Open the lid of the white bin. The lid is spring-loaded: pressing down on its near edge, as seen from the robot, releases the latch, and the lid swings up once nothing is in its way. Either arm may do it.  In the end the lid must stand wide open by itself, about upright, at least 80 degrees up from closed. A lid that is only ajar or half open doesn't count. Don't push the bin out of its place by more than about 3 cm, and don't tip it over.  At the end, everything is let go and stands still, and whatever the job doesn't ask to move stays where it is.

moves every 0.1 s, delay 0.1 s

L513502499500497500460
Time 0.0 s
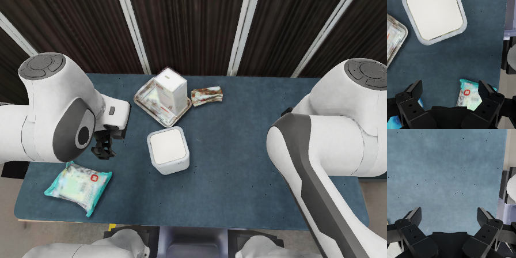C566 R562645302501600501497501400085e558562183 L439649306500600498493498400085e432561190

L525505498500494500460
L539509498501491500460
L548512497501489500460
L550516496501489500460
L549521496500488500460
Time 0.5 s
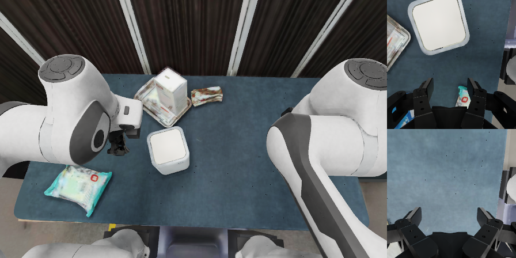C566 R562645302501600501497501400085e558562183 L446649306500600499499499400052e433561190

L547525496500488500460
L544527496500488500467
L541531497499488500476
L536532497499489500486
L531531497499490500500
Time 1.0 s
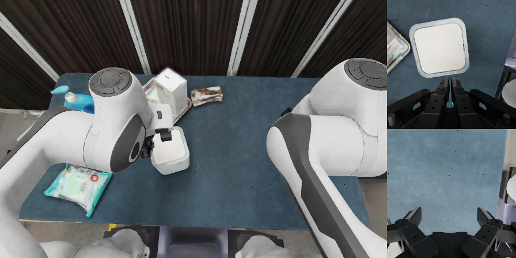C566 R562645302501600501497501400085e558562183 L463655305500600500513500401004e435560192

L525528497499491499500
L520523497500493499500
L515520498500494499500
L512519497500495500499
L510518497500496500499
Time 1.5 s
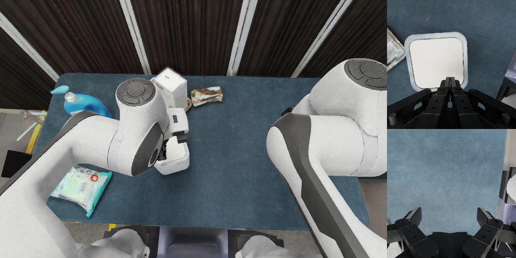C566 R562645302501600501497501400085e558562183 L472662305500600500522500402001e436558198

L510517497500496499499
L509517497499496499499
L509517496499496499499
L509517496499496500499
L507514497500497500499
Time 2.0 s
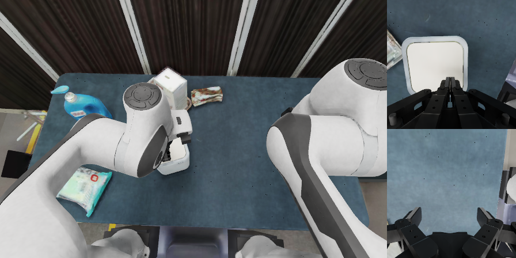C566 R562645302501600501497501400085e558562183 L474666305500600500525500403001e437557200

L506511497
L504509497
L504508497
L503508496
L503507496
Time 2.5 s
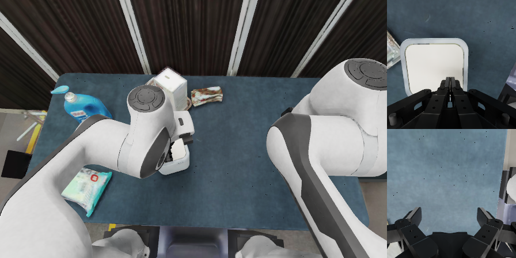C566 R562645302501600501497501400085e558562183 L475668305499600500527501404001e438557201

L502505497
L502502499
hold
hold
hold
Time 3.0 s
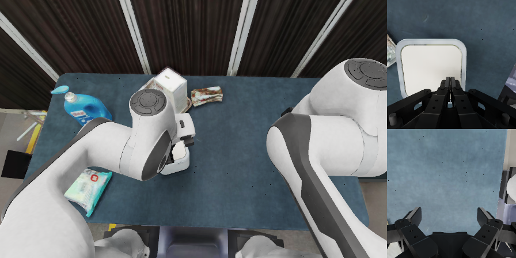C566 R562645302501600501497501400085e558562183 L476670304500600500528500404001e438557202

hold
L499506500
L498513500
L498519500
L498524499
L499523499
L499521500
L499518500
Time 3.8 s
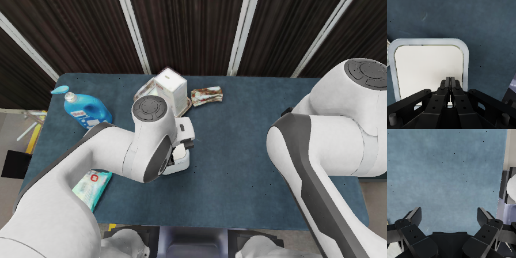C566 R562645302501600501497501400085e558562183 L476676304500600501528501404001e438556206

L499515501
L499511501
L498509501
L498508501
L498509500
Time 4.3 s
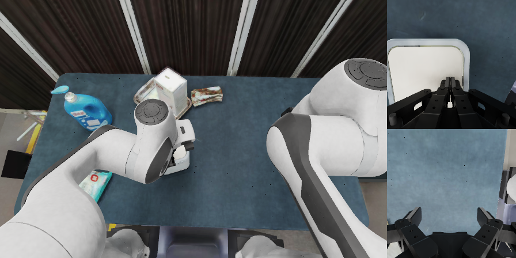C566 R562645302501600501497501400085e558562183 L476679304500600500528500404001e439555209

L498501500
L498493499
L500479493
L502465488
L504450478
L506440471
L505438469500500500540
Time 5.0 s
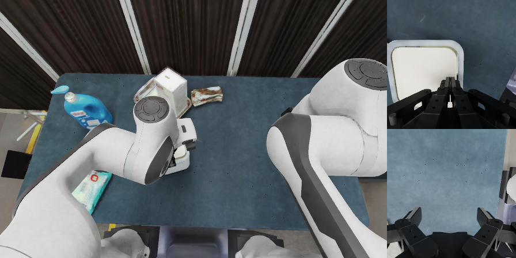C566 R562645302501600501497501400085e558562183 L477673301500600500528500404001e438557202

L503439470500500500540
L499448476500500500540
L498457481500500500540
L496471487499499500540
L496483491498499500540
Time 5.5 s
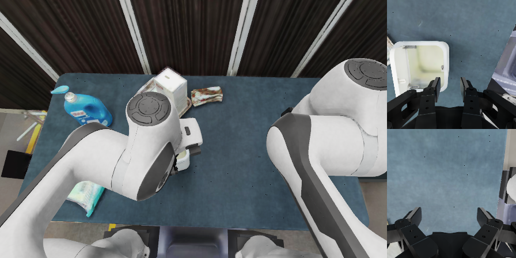C566 R562645302501600501497501400085e558562183 L480655294500600502527502404036e433563186

L496490493497499500540
L496493494497500500535
L497494495497500500526
L497494495497500500517
L498494496498500500508
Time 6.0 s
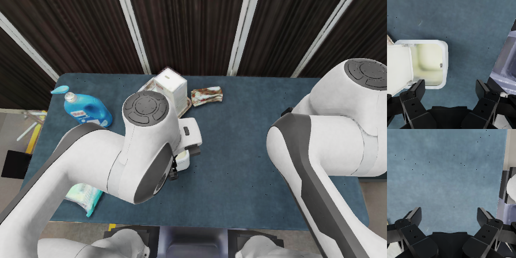C566 R562645302501600501497501400085e558562183 L479653293500600501528501404081e432564184

L499495498
L499496499
L499498499
hold
hold
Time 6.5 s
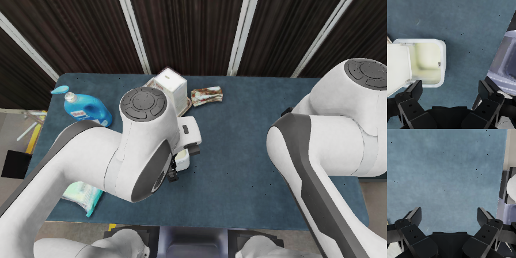C566 R562645302501600501497501400085e558562183 L479651292500600500528500404085e432564184

hold
L498501500
L498501500
L498501500
L498501500
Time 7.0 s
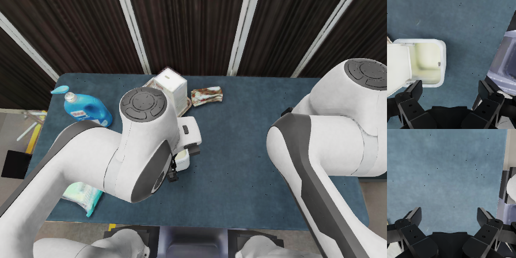C566 R562645302501600501497501400085e558562183 L479651292500600500528500404085e432565184

L498501500
L498501500
hold
hold
hold
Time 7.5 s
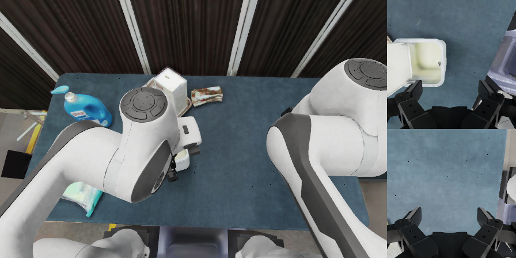C566 R562645302501600501497501400085e558562183 L479651292500600500528500404085e432565184

hold
hold
hold
hold
hold
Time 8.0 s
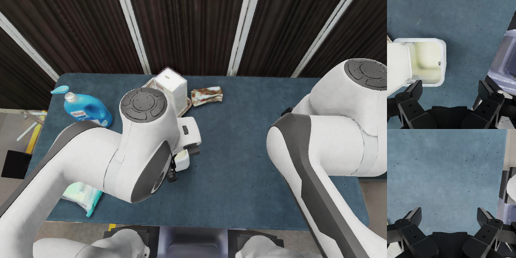C566 R562645302501600501497501400085e558562183 L479651292499600500528500404085e432565184

done
